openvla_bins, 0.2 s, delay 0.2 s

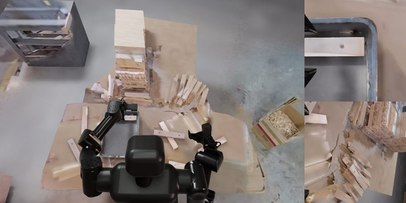R 289 177 1240, -24 -43 87, 96 -23 15, 107. L -226 115 1471, 5 49 87, -2 87 -49, 57. Camera 1428, 1 -48 -88

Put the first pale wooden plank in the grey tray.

128 128 128 128 128 128 255 149 133 118 128 138 125 139
